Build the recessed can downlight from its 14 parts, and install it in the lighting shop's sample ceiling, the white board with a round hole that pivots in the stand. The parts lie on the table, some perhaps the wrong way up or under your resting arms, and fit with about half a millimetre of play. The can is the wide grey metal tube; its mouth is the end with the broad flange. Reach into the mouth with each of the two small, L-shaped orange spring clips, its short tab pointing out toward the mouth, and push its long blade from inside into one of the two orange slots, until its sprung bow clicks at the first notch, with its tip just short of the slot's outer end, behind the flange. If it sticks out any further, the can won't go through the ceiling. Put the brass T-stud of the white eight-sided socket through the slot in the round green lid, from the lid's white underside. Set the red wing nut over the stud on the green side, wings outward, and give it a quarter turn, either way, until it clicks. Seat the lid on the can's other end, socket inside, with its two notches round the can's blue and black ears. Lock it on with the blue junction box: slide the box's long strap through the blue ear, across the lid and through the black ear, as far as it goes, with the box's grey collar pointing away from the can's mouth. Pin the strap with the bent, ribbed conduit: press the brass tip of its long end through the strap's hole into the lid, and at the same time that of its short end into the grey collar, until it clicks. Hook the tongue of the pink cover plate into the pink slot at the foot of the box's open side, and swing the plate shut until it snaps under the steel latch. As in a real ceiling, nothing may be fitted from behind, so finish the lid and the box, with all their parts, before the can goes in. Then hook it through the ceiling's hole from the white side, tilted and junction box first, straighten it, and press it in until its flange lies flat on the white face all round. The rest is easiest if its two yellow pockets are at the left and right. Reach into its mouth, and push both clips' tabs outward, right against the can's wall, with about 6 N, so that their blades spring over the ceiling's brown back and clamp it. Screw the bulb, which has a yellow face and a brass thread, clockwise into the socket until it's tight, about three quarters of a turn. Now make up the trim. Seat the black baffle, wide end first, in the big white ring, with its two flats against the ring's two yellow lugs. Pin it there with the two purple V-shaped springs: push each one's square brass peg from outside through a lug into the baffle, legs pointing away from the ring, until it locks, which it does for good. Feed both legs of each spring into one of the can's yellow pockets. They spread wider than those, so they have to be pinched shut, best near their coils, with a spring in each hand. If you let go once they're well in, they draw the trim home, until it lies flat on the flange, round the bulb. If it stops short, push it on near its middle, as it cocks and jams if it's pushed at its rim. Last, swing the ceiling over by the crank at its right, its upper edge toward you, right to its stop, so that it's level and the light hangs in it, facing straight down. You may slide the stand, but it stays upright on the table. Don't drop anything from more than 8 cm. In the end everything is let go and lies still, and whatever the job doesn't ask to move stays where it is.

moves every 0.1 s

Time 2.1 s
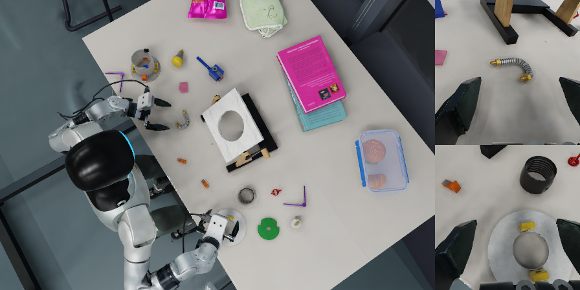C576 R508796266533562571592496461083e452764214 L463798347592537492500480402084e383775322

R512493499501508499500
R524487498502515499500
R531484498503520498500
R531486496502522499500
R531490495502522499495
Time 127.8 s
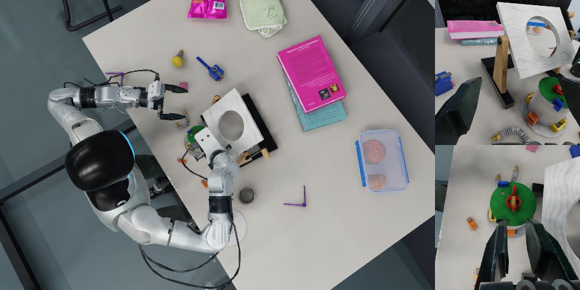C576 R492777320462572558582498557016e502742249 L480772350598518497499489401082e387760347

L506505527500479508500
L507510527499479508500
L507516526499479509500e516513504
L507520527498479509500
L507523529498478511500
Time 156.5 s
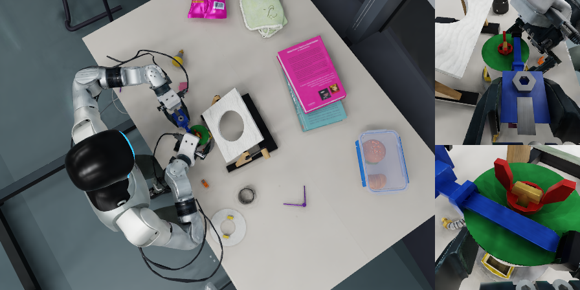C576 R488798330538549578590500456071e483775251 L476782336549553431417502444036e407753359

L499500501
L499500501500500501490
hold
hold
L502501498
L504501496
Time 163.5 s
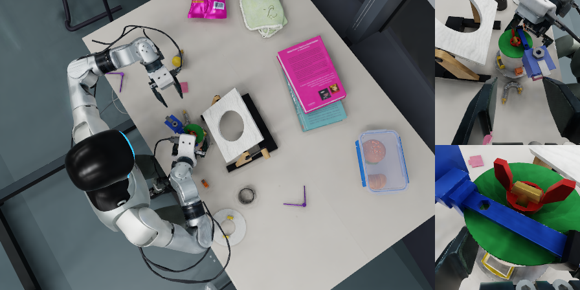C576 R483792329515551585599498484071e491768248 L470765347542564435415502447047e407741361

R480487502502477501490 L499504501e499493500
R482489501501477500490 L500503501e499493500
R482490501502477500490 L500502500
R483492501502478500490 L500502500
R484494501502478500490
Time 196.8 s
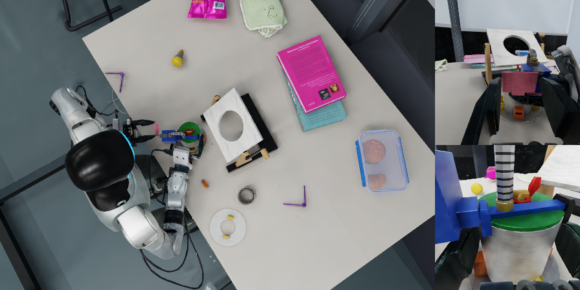C576 R481792333521498598598500479071e467782243 L454778330596474507507501400038e390761348

L489493482501502487490e490516480
L494495486500502490490
L498496486500502490490
L497499489499501494490
L499501493
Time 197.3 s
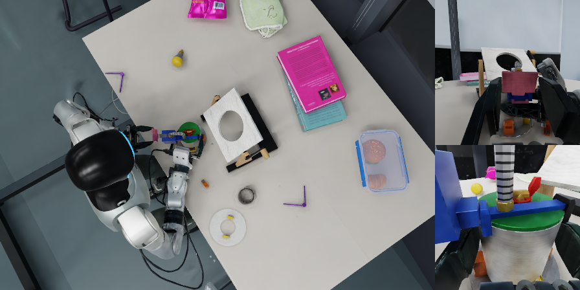C576 R481792333521498598598500479071e467782243 L453776326591459504506503400038e389768342

L501502496
L504503496497500501490
L504505497496500502490
L504505497496500502490
L502505497496500502490
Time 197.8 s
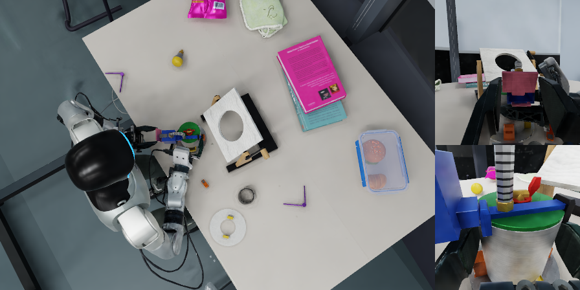C576 R481792333521498598598500479071e467782243 L456777326590457503506504400038e391770342

L499504497496500502490
L497503497496500502490
L496501496496500502490
L496501496496500502490
L496501496496499502490
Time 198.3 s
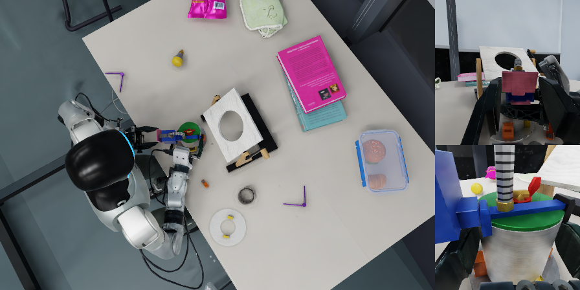C576 R481792333521498598598500479071e467782243 L457778326591458504506503400038e392770342

L498500497
L499500498
hold
hold
hold
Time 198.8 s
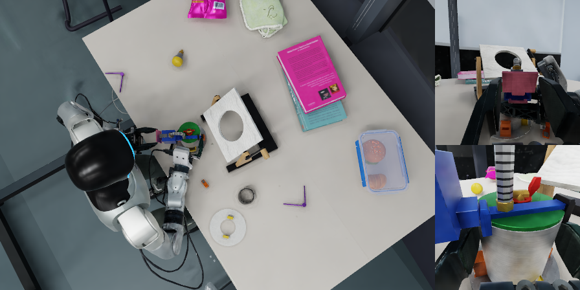C576 R481792333521499598598500479071e467782243 L456778325591459505506501400038e391770341

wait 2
L502502500500501502490
L504504500499502505490
L503503501499501505490
L502501501
hold
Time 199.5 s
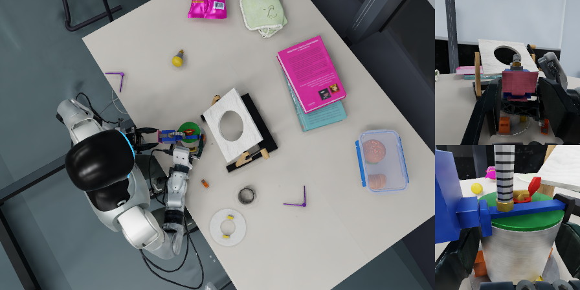C576 R481792333521499598598500479071e467782243 L457779325593463505505500400038e391769342

hold
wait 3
L500500501501500499490
hold
hold
L501501500
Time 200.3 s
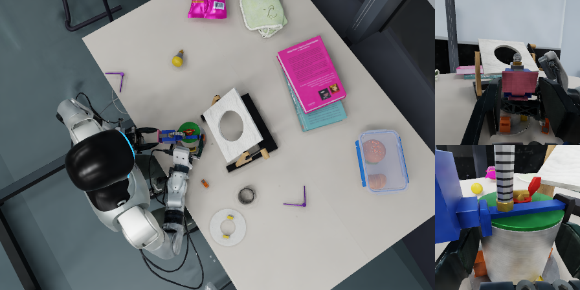C576 R481792333521499598598500479071e467782243 L457779325593463505505500400038e391770342

L502503499
L503505500
L502506500
L501505500
L501504499
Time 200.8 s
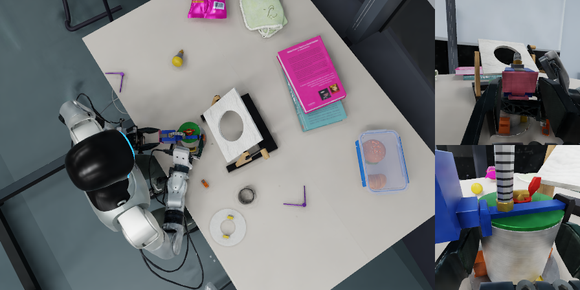C576 R481792333521499598598500479071e467782243 L458780325592462505505499400038e392771342

L501504500
L501504500
L501504500
L501504500
L501504500
L500503500
L500503500
L500503500
L500503500
L500503500
L500503500
L499502500
L497500500
L497500500
L498499500
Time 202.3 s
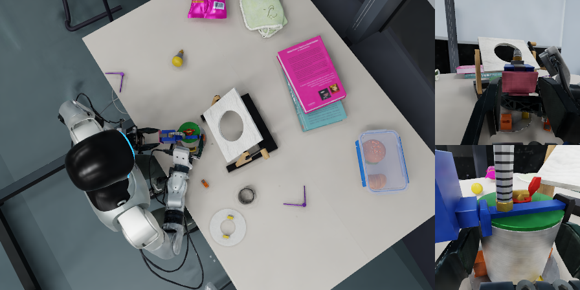C576 R481792333521499598598500479071e467782243 L458781325593464505505501400038e392771342

L499497499
L499499499
L500500499
L500501500
hold
hold
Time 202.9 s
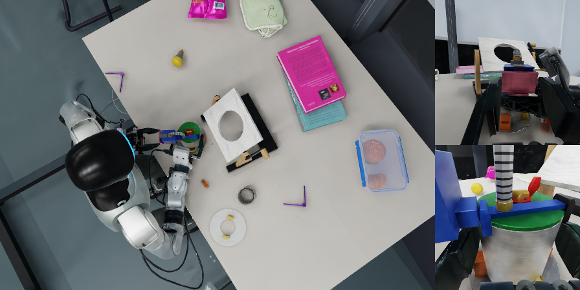C576 R481792333521499598598500479071e467782243 L458781325593463505505500400038e392771342

hold
hold
L500501500500500504490
L502500500499500507490
L503500501498500510490
L503501501498499511490
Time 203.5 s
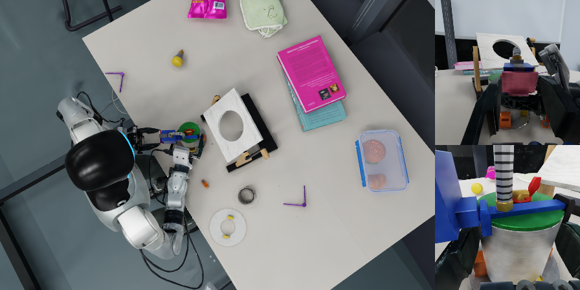C576 R481792333521499598598500479071e467782243 L458781325595470503504501400038e392768344

L503501501498499512490
L503501501498499512490
L503501501498499512490
L503501500498499512490
L503501500498499512490
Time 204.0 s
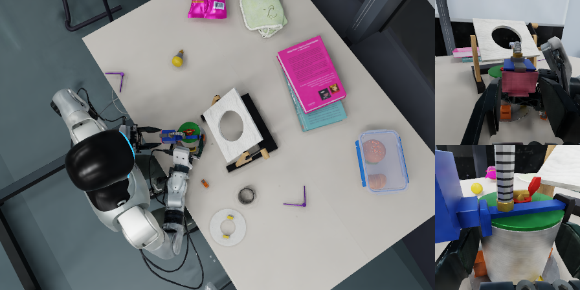C576 R481792333521499598598500479071e467782243 L459781325599486504504501400038e390761348

L502502500498499512490
L502502500498499512490
L502502500498499512490
L504502500499499512490
L505502500499499512490
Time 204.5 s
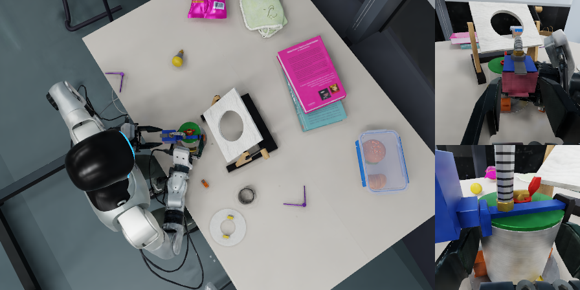C576 R481792333522499598598500478071e467782243 L460781325600502504504501400038e390755351

L504502500499499508490
L502502500499499505490
R498500501 L501502501
R498500501 L501502501
R498500501 L501502501
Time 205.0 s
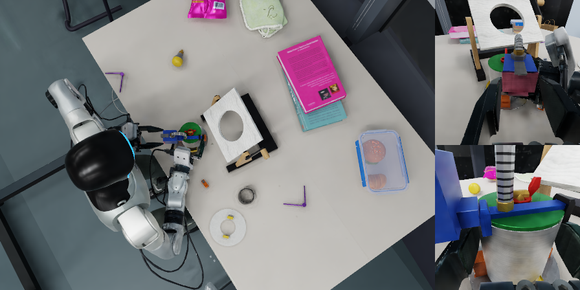C576 R482792333523499597597500477071e467782243 L461781325600507505505500400038e390753352

R498500501 L501502501
R498500501 L501502501
R498500501 L501502501
R498500501 L501502501
R498500501 L501502501
R498500501 L501502501
R498500500 L501502501
R498500500
R496486496499499501490 L501502501500500501514
R495472491 L501502501500500501512
R496466491 L500500500499500500507
R504463482504503502490 L491496501
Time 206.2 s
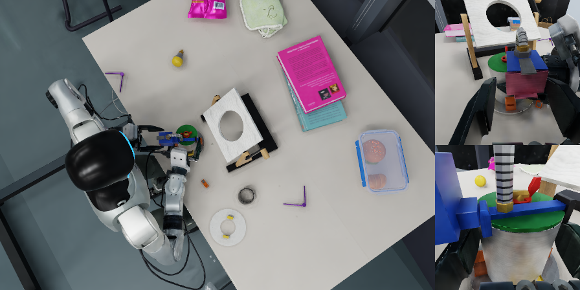C576 R478792330519508598598499481071e468781239 L461781324600508502502500400050e390753352

R503460473506503504490 L482498503
R503458466507503504490 L476501506502497502500
R515464466507504503490 L480503507504498503500
R525469466508505502490 L485504506505501504500
R533472466508506502490 L489504504505503504500
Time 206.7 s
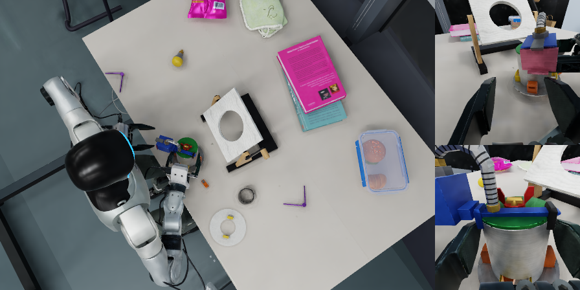C576 R478785316519511598598507481071e468773225 L454781325600509503503503400051e388749352

R526474478507505500490 L493501497502504502500
R526476481508504499490e499485486 L499500493502508502500
R531477479508504498490e498484486 L503500492504511504500
R538481472506505497490 L505502493506512506500
R532481480506505496490 L503501494503508504500
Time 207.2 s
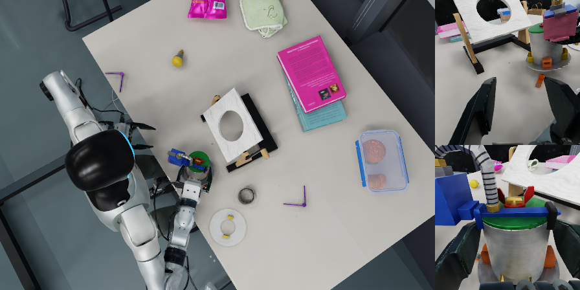C576 R489783304521511597597512478071e468763216 L454782324598517492490512401050e390743354

R533479481507504495490 L503501494503508504500
R536478478507503493490 L504501493504510504500
R542480473506503492490 L506501494506512505500
R533479481506503493490 L505500495503509504500
R534477481507503491490 L505500495503508504500
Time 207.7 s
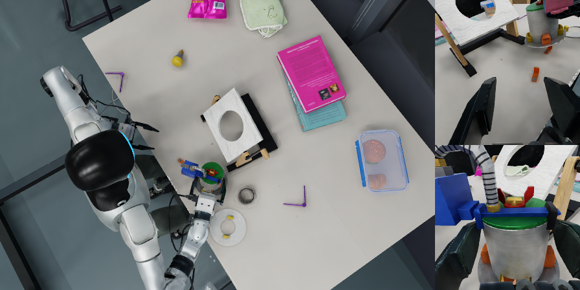C576 R498781295521508597597510479071e469758214 L455783323595524482477518404050e392739355

R536475479506501490490 L505500494504510504500
R544474474506501488490 L506501494506512505500
R535476481506502489490 L505500495504509503500
R525479489506503491490 L506501494505510504500
R515482496504503493490 L508501493508514506500
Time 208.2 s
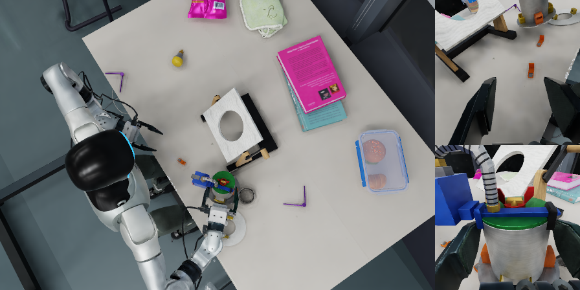C576 R507778288517504598598505482071e471755214 L458785321589534470461525411050e394735356

R513482498504504494490 L510502493510517508500
R512482499504504494490 L509503493510518509500
R512482499504504494490 L509503493510518509500
R512482499504504494490 L509503493511518509500
R509486499503503495490 L509503493511518509500
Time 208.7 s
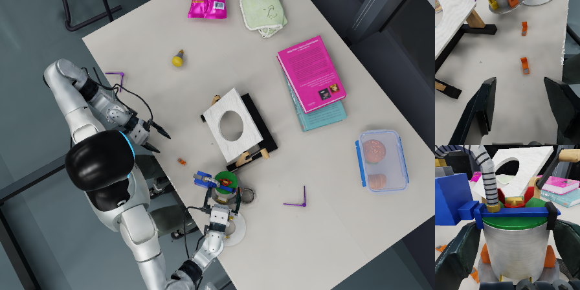C576 R509775288520502598598502480071e471755214 L462787319574552456436532430050e397732357

R505491500502501497490 L509504494511518509500
R503495500 L509503494511518509500
R502498500 L509503495512518509500
L508503496513518509500
L508504498513518509500
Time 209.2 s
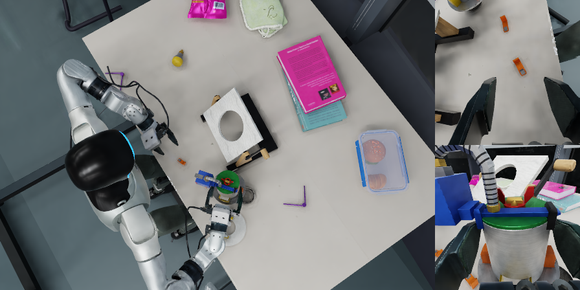C576 R510773288520500598598500480071e471755214 L466788316552568448416532457050e403740360

L508504499513517509500
L509505501514517509500
L509506503514516509500
L509506503514516509500
L510505503514516508500
